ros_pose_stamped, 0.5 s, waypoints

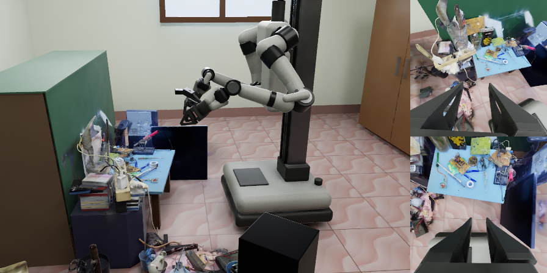R 453 -149 268, 50 0 -87, 0 -100 0, 28. L 480 247 353, 72 -33 -61, -42 -91 0, 50. Base. Camera 569 1737 830, -11 -93 -34, -99 12 0
right_pose: {position: {x: 0.4533, y: -0.1492, z: 0.2680}, orientation: {x: 0.966, y: 0.002, z: 0.257, w: 0.000}}
right_gripper: {position: 0.0283}
left_pose: {position: {x: 0.4798, y: 0.2469, z: 0.3535}, orientation: {x: 0.877, y: -0.194, z: 0.429, w: 0.094}}
left_gripper: {position: 0.0503}
base: {forward: 0.0000, left: 0.0000, turn_left: 0.000}

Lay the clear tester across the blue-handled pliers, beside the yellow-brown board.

right_pose: {position: {x: 0.4539, y: -0.1490, z: 0.2680}, orientation: {x: 0.967, y: 0.004, z: 0.256, w: 0.000}}
right_gripper: {position: 0.0278}
left_pose: {position: {x: 0.4798, y: 0.2460, z: 0.3540}, orientation: {x: 0.877, y: -0.195, z: 0.430, w: 0.094}}
left_gripper: {position: 0.0519}
base: {forward: 0.0248, left: 0.0034, turn_left: 0.000}
